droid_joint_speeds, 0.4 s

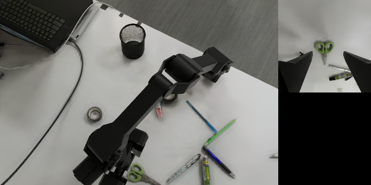R joints -11 137 117 -78 -15 70, 432 -37 54, -8 28 -96, -99 -14 4, 68. Camera 528 55 925, -32 -22 -92, -57 82 0

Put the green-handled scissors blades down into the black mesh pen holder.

[0.04, 0.08, -0.01, 0.08, -0.01, 0.02, 0.19]
